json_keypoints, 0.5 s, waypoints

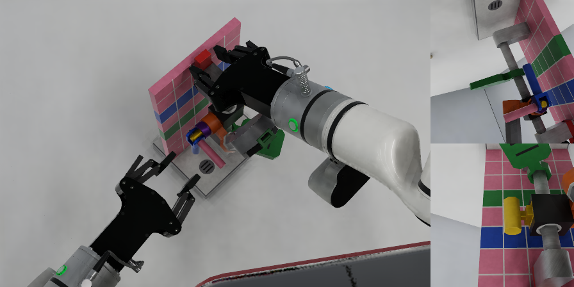R 410 9 278, 70 49 -51, -58 82 0, 34. L 291 70 238, 70 -69 -19, 71 62 33, 32. Camera 100 55 831, 35 -6 -93, -16 -99 0
{"right": {"points": [325.3, -49.7, 339.8, 425.0, -12.4, 278.2, 394.1, 31.3, 278.0]}, "left": {"points": [207.8, 153.4, 261.6, 309.9, 86.7, 246.9, 272.7, 54.1, 229.7]}}

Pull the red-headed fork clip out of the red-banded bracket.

{"right": {"points": [331.4, -45.5, 338.0, 430.9, -8.3, 276.1, 399.8, 35.6, 276.0]}, "left": {"points": [208.3, 153.9, 261.8, 310.2, 86.9, 247.0, 272.2, 54.0, 229.5]}}
